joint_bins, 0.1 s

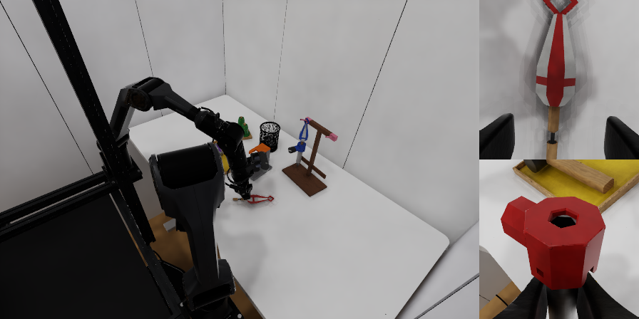R joints 73 94 -13 20 -46 11, 139 -11 92, 46 74 -50, 73 -63 -27, 18. L joints -57 124 -97 8 55 -28, 274 -87 69, 17 -13 -98, -56 -83 1, 53. Camera -83 -512 696, 46 59 -67, 79 -61 0

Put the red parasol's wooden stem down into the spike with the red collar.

128 128 128 128 128 128 0 128 128 128 128 128 128 133
